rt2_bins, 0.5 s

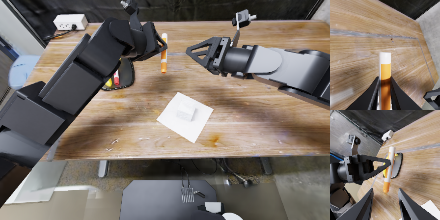R 539 -47 202, 55 80 -26, 42 -53 -74, 38. L 604 36 174, 55 -64 -54, -24 -74 63, 17. Base. Camera 218 27 463, 50 0 -87, 0 -100 0

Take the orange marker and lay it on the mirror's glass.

0 126 112 137 129 128 128 154 151 170 100 179 153 152 255 128 128 128
